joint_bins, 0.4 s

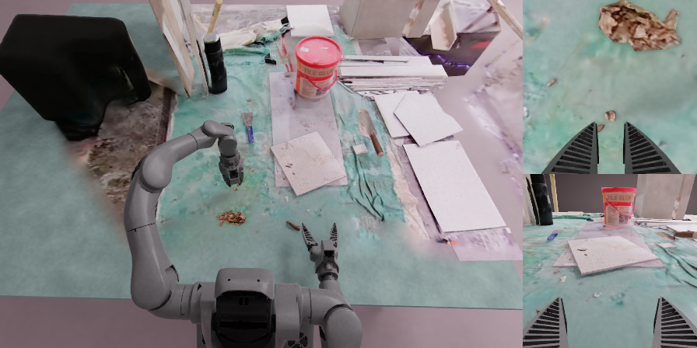R joints -127 3 9 -163 4 -17 7, 342 -259 68, 93 1 -36, 2 -100 3, 119. L joints -65 19 136 -72 -19 -36 -60, 545 107 49, 0 0 -100, -26 97 0, 35. Camera -88 -44 1187, 52 2 -86, 3 -100 -1

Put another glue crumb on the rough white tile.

128 128 128 128 128 128 128 252 126 125 134 128 126 127 132 78
